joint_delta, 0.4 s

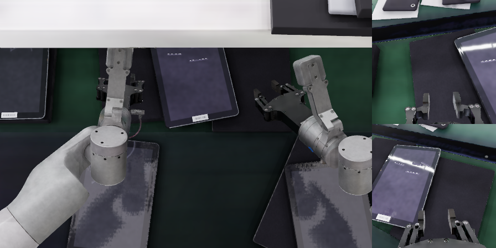R joints 14 39 -32 -106 52 36 -10, 511 -115 120, 72 43 -54, 46 -88 -10, 35. L joints -35 40 59 -98 -76 26 51, 551 175 93, 79 1 -62, -6 -99 -8, 35. Camera 132 53 1098, 31 -1 -95, -2 -100 0

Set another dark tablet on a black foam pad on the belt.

R584379483618524547453499 L509422467552458448533499
